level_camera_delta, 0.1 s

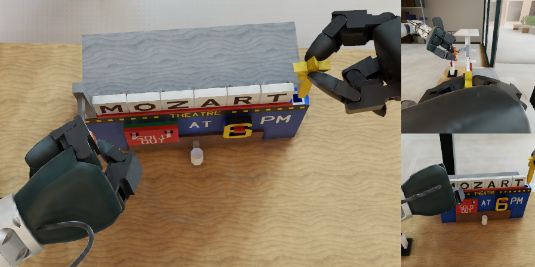R 116 593 259, -99 9 -7, -7 1 100, 8, tips -25 72 122, -24 88 121, -58 39 54. L -115 635 190, -5 61 79, 100 1 6, 19, tips 13 68 124, 12 89 123, 46 35 50. Camera 880, 0 95 31, 100 0 0

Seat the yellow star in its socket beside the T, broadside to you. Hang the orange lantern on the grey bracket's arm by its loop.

R500500500500500500492i500500500 L499501506500499500492t500500500i500500500
